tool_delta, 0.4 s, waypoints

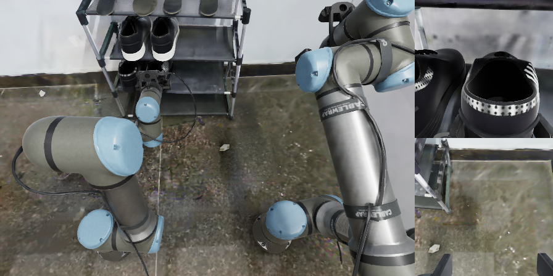R 324 488 579, -3 88 47, 100 -1 8, 88. L -231 725 782, -8 38 92, 100 0 9, 73. Camera 993, 0 84 55, 100 0 0

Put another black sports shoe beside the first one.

R500500500 L494489505500500500466
